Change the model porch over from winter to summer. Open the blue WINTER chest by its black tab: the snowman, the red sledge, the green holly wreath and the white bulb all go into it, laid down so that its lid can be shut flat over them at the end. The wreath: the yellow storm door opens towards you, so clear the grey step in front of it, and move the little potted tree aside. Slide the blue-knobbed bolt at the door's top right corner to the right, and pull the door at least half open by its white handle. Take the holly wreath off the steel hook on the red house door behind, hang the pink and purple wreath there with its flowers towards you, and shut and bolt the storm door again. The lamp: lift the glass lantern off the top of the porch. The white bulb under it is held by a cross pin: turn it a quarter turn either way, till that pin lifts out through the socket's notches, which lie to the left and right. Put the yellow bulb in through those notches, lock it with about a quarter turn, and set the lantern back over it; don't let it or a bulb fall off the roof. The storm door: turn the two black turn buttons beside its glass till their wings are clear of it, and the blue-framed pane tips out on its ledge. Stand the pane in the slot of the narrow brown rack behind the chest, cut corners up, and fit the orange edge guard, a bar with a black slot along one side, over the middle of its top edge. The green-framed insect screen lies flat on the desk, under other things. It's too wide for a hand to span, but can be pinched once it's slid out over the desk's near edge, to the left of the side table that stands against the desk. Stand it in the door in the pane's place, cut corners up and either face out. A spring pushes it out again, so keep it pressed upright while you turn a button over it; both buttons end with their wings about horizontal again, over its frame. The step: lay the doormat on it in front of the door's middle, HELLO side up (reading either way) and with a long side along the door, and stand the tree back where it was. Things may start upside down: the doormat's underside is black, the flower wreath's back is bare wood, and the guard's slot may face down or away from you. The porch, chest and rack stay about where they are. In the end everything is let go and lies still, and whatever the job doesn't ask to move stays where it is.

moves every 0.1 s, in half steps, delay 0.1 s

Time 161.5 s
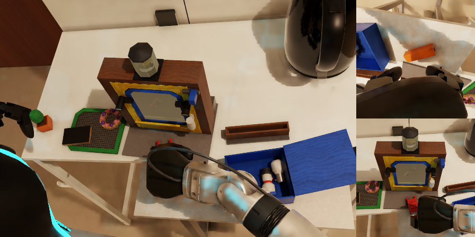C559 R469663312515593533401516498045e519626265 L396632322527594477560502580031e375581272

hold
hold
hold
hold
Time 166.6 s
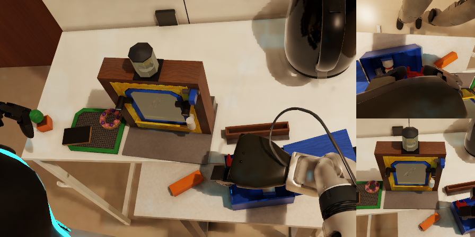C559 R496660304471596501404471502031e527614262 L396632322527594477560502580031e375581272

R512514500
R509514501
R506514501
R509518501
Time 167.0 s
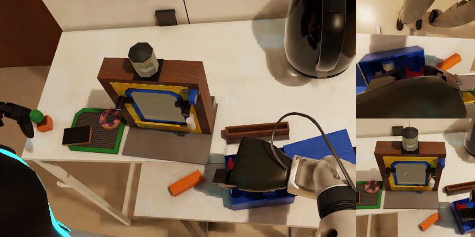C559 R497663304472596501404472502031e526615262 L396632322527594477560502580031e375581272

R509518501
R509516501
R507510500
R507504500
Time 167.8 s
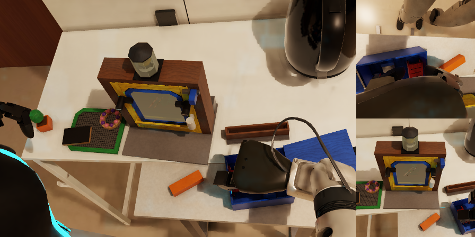C559 R497665304472596501404472502038e526616263 L396632322527594477560502580031e375581272

R505500499500502500508
R502500501500502500507
R502500501500502500506
R502500501500502500505
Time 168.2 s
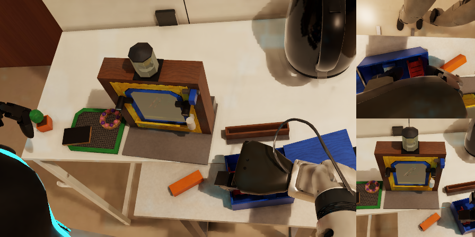C559 R497665304472596501404472503041e526616263 L396632322527594477560502580031e375581272

R502498501500500500505
R502500501500500500505
R500500500500500500505
R500500500500500500505
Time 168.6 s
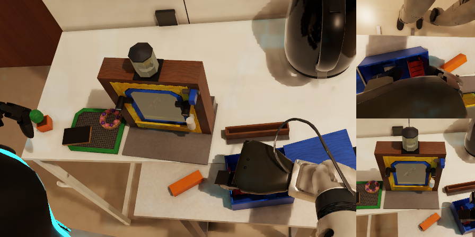C559 R498665304472596501404472504041e526616262 L396632322527594477560502580031e375581272

R498500499500500500505
R498500499500500500505
R501474498500500500505 L516504500506510510504
R504448500500500500505 L533506498511520520500
R505434499497502501500 L544506500518530529500
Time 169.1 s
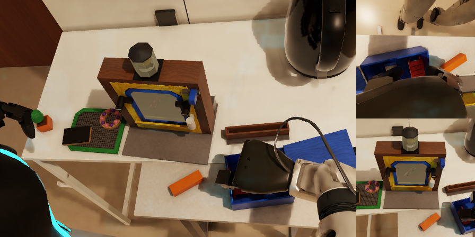C559 R499662304473596501404473505041e527614262 L399633322522595478564503577031e375581272

R504434500496504502500 L545506503520532530500
R516444500492516502496 L542506503522532531500
R528454500487528502500 L544506504520532530500
R533460498483536502500 L543506506522532531500
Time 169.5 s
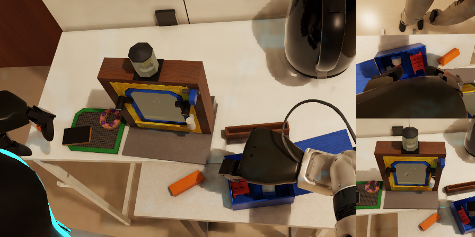C559 R503652304474597499404475515041e530608258 L407634321502599486577507564031e375581273

R533462498483536502500 L541508505522530531500
R532460500482536503495 L538506506522530531500
R536462502483538502495 L537506508522532531500
R537464500481538501494 L536504509522532531500
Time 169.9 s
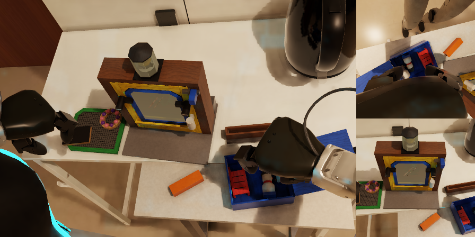C559 R509646304474596494410479538040e531602254 L414636322483599498585516550031e375584278

R538464499481538501500 L533504510523530532500
R538466499480538502495 L533504510523530532500
R537464500483538502500 L532502512523532532500
R538464501483540502500 L531502513523532532500
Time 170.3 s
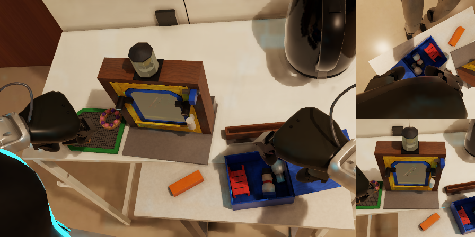C559 R516639304474596489421485559036e531596251 L420639322467593512589527536031e376588284

R539464500481540501500 L531502513522532531500
R539466500481540501500 L530502512522532531500
R541466501482538499500 L530502512522532531500
R542466499482538499500 L528502511522532531500
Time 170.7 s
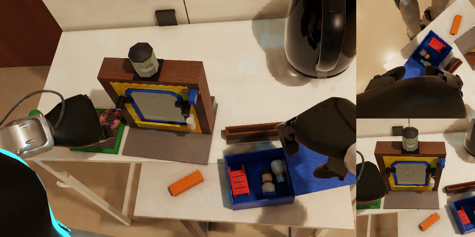C559 R523633304472595484437494577035e531591248 L426640324455584529589540522031e380592292

R540466498484538500500 L530502512522532531500
R526478499490524501500 L527500513519532532500
R513490501495512501500 L526498515519532532500
R506498501 L525498517519532532500
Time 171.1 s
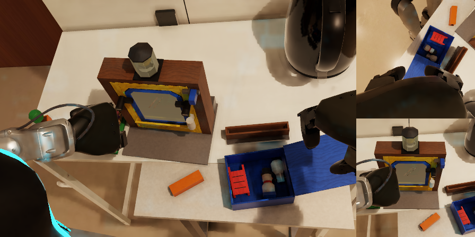C559 R527630304470593481448500586035e530588247 L431641325448572546584554510031e385596298

R506498501 L525498517519532532500e531516530
R506498501 L527496518519534532500e534512529
R506498501 L527492520520534530500
R506498501 L528490523520534530500
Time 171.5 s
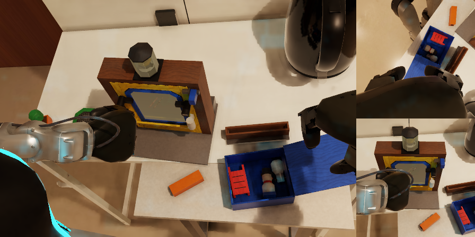C559 R528630304469593481450501586035e530588247 L436641327447558562574568499031e391597304

L525492521519534532500
L523490520517532531500
L520490521516528525500
L518492517511522520500
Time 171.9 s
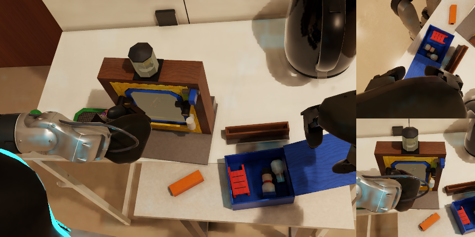C559 R528629304469593482450501587035e530588247 L440641330452544576560580492031e397597307

L516490516511520518500
L516490516510518515500
L514488515510518515500
L514488515511518513500
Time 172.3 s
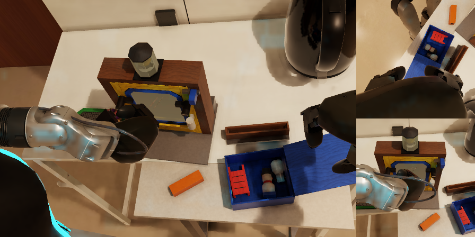C559 R528629304469593482450501587035e530588247 L442640332456537582551585489031e401595309

L514490512510514510500
L509492508508510507500
L508492507505506503500
L506490506504504500500
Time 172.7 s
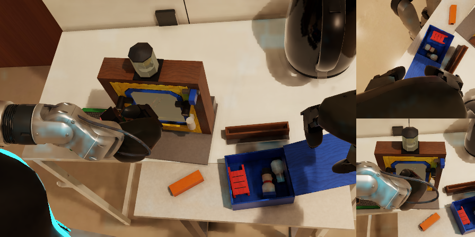C559 R528629304469593482450501587035e530588247 L443640333459534584547587488031e403595310

L506490506505504499500
L507490504505504499500
L507490504507502500500
L504492505
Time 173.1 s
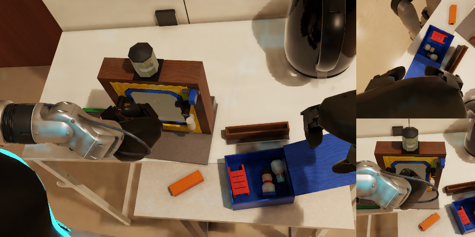C559 R528629304469593482450501587035e530588247 L443640333459533585547588489031e403595310

L503496502
hold
hold
hold
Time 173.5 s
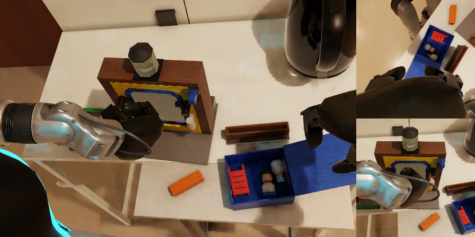C559 R528629304469593482450501587035e530588247 L444639334459532586547588490031e403594310

hold
L497500510
L493502517
L491502520
L490502517
L491504516
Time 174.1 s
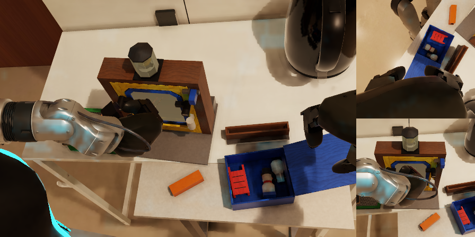C559 R528629304469593482450501587035e530588247 L443640336460532586547588490031e403594310

L491504516
L488504516
L488506516
L491504511
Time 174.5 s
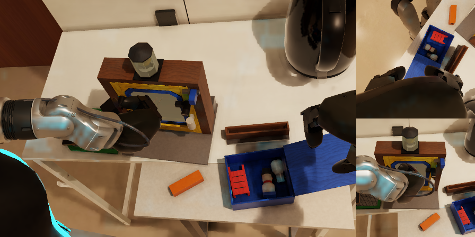C559 R528629304469593482450501587035e530588247 L443640338460532586547587490031e402594310

L493504505
L495504501497500501468
L495504501497500501468
L495502501499498502481
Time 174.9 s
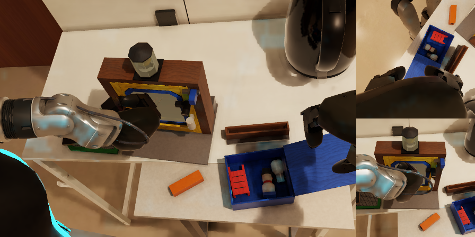C559 R528629304469593482450501587035e530588247 L442640339460531586547588491013e402594310

L497504498497498501491
L497504498497498501491
L497504498497498501491
L496504500
L496504500
L497504498
L497504498
L497504498
L498504499
L498504499
L497504498
L498502499
L498504499
L498504499
L498504499
L498504499
L498504499496500486491
L498502499494500471491
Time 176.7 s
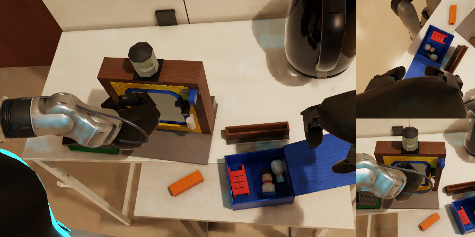C559 R528629304469593482450501587035e530588247 L442640340460533586549586490013e400594309

L501502498492502461491
L501504498492502461491
L503502499492502461491
L503504499493502459491
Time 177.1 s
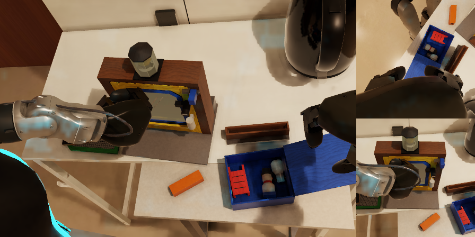C559 R528629304469593482450501587035e530588247 L442640340469546583569571486013e394595306

L504504498492504458491
L505504496493504459491
L506504494492504461491
L506504494491504460491
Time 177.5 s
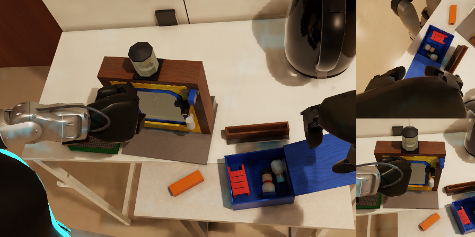C559 R528629304469593482450501587035e530588247 L442640340483556581585550484013e388597301

L506506494492504458491
L507506495492504458491
L507506495492502458491
L508506493489502459491
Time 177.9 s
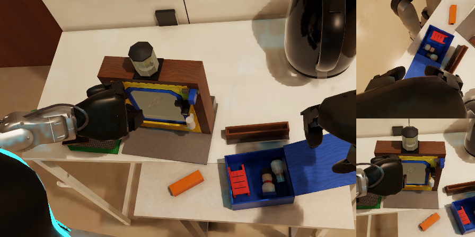C559 R528629304469593482450501587035e530588247 L442640340499562579595525482013e384600298

L508506491487502458491
L508506491489504459491
L509506492489504459491
L508506493489504459491
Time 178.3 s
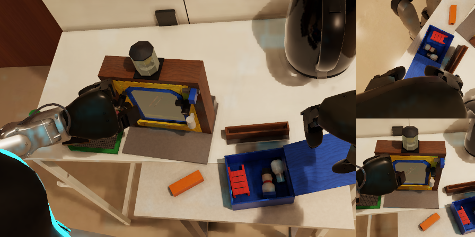C559 R528629304469593482450501587035e530588247 L442640341515563576598499482013e382603295

L508506493487502458491
L509506492487502458491
L508506493487502458491
L509506492487502458491
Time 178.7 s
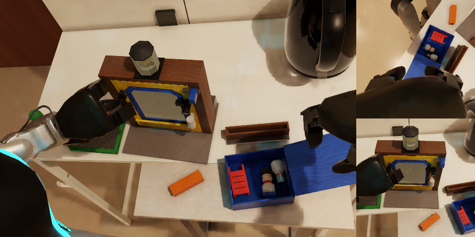C559 R528629304469593482450501587035e530588247 L441640341532560573594472482013e382607294

L509506492487502458491
L509504492487504458491
L509504492490504473491
L509504492493504489491e503520495
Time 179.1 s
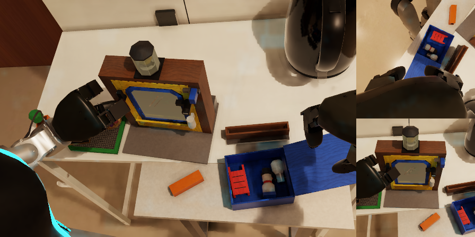C559 R528629304469593482450501587035e530588247 L441640341545554571585450483013e383611293

L509506492495504497525e501514494
L511504493496504500525
L511504493497504501517
L506494497503502499512
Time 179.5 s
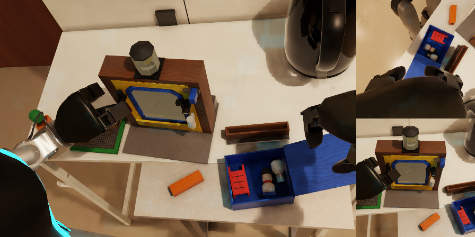C559 R528629304469593482450501587035e530588247 L442642340546558568585449486022e383613292

L506492497503502499509
L505494499503502499508
L502496501501500498507
L501496503501500498506
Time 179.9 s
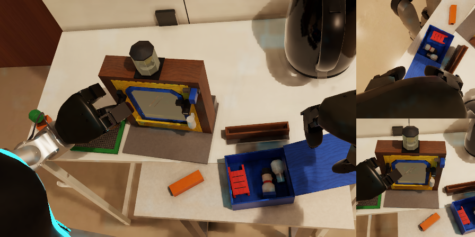C559 R528629304469593482450501587035e530588247 L443641339547557568585449484026e383613292

L499498502501500498505
L500500500500500500505
L500500500500500500505
L500500500500500500505
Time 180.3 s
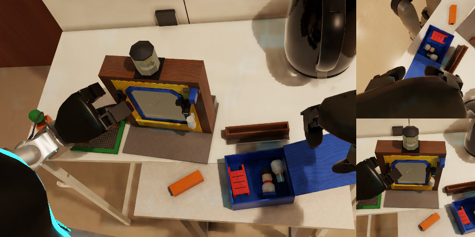C559 R528629304469593482450501587035e530588247 L443641340547556568584449484027e382613291

L500500500500500500505
R486500501501488487500 L495500476498500499505
R473502503501478475500 L488500452497498501505
R463504504501470466500 L476496454486494501500
R465504505501468466500 L468488468477488500500
R466504506502468464500 L460488482466484499500
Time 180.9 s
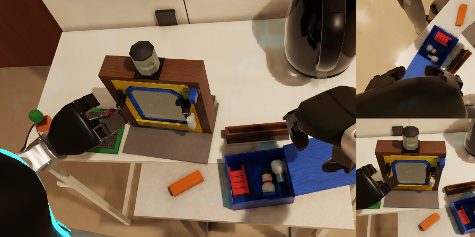C559 R523630304487597479437509577035e530588248 L438640333543561566586449491027e379609288

R466504506502468464500 L460492482460482498500
R466506506500470463500 L459494483458482497500
R465506508500470463500 L459494483458480497500
R467506509501470462500 L456494484458480497500
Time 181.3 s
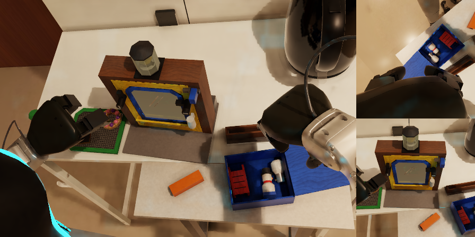C559 R517631305512597479427523564035e531589250 L430638331536575555586450512027e375601283

R469504510503470463500 L456496484458480497500
R469504510503468463500 L456496484458482497505
R469506510501470462500 L457496482457482498505
R469506510502470460500 L454496483457480498505
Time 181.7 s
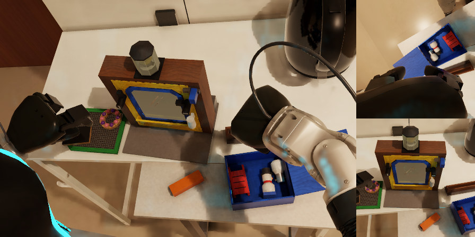C559 R511632307535592485422538550035e531592254 L422637329531586540583455533027e374592280

R469508510502470460500 L454496483457480498505
R469510510501470462500 L453496485458480497505
R471510511501472462500 L452496486460478498505
R471510511501472462500 L449494489460478498505
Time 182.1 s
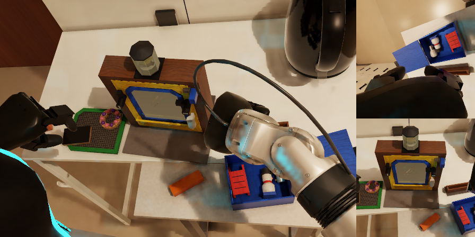C559 R505633309556583494424554536035e530596262 L415635326528594521578465552027e374585276

R471508511502470460500 L450494487459478499505
R470508513501470459500 L449492489459478499505
R469510514501470459500 L449492489459478499505
R469510514501470462500 L446492490462476499505
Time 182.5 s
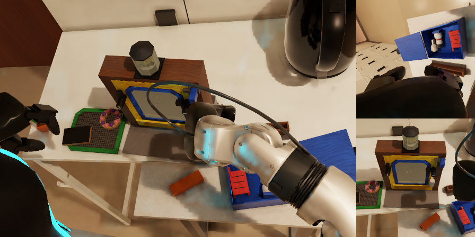C559 R499635311573568507432570522035e526600272 L407634324526597500572481567027e375581274

R469510514501470462500 L446492490462476499505
R467510518502470460500 L446492490462476499505
R467510521502470460500 L444492489461476500505
R469510522502472460500 L460494493477482500505
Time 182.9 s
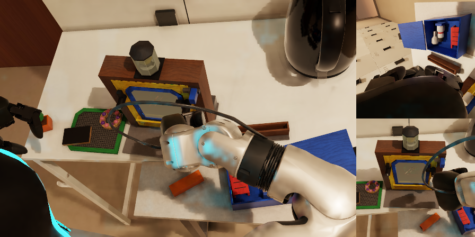C559 R492636314582552523445583510035e519602282 L399633322527594481564497577027e376579273

R468510523502472460500 L476496498488490500505
R464510526502470460500 L487498499497494501505
R463510527502470460500 L488500500497494501505
R462510529504470461500 L491500499499494502505
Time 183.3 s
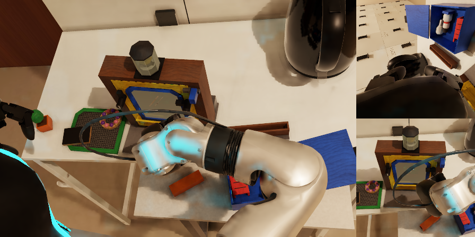C559 R485638318586533538463593502035e510603290 L398632322527594478562501579027e376579273

R460510533504472461500 L490500501499494502505
R462510534503474463500 L491500499499496502505
R468508532503476467500 L495500501500498500505
R475506527502480473500 L496500500500498500505
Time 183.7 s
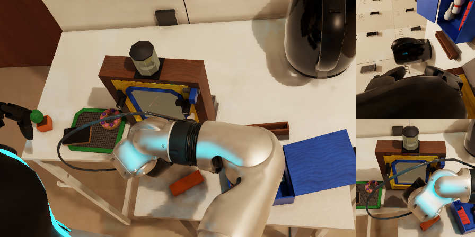C559 R478641324584516552483599498035e500603295 L397632322527594478560501580027e376578273

R485502519504486481500 L497500501500500500505
R488502516504490486500 L500500500500500500505
R487502515503490488500 L500500500500500500505
R484500516503490488500 L501500498500500500505
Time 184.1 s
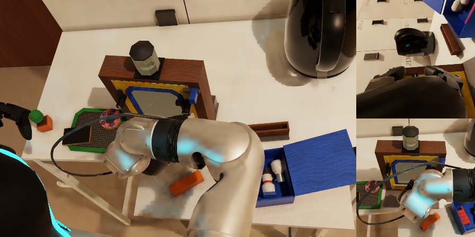C559 R475642326581509558492600496035e495603296 L396632322527594478560501580027e376578273

R487500515504490489500 L501500498500500500505
R487500515504490489500
R485498514504490489500
R486498513503490490500
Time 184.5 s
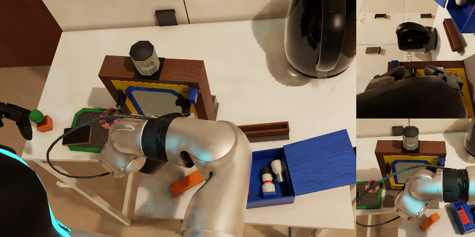C559 R473642328579505561497600496035e491603297 L396632322528594478560501580027e376578273

R492498509502492492500
R496496507503494495500
R497494505505496496500
R495496504504496498500
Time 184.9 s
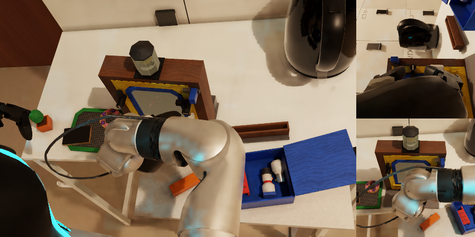C559 R472643329578503562499600496035e489603297 L396632322527594478560501580027e376578273

R495496504504496498500
R495496504504496498500
R496496502
hold
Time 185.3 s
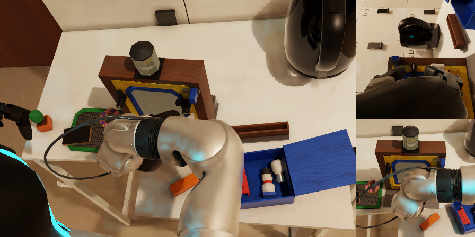C559 R472642329577502563500600497035e489603297 L396632322527594478560501580027e376578273

hold
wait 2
R507498508
R514496515500502500500
R517496519
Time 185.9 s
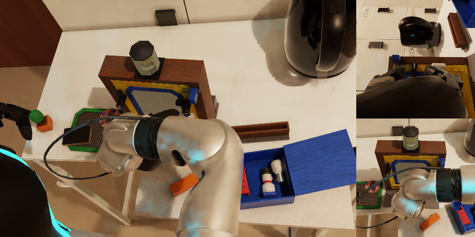C559 R472642331577502564500600497035e489602297 L396632322527594478560501580027e376578273

R514496515
R512498511
R513500510
R515500511
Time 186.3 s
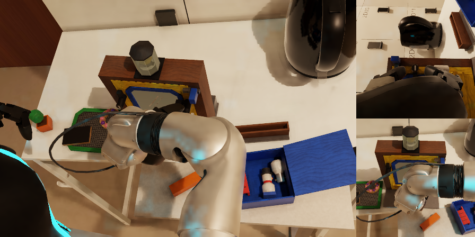C559 R475642333577502563500600497035e490601297 L396632322527594478560501580027e376578273

R516498512
R513498510
R508498507
R503500502
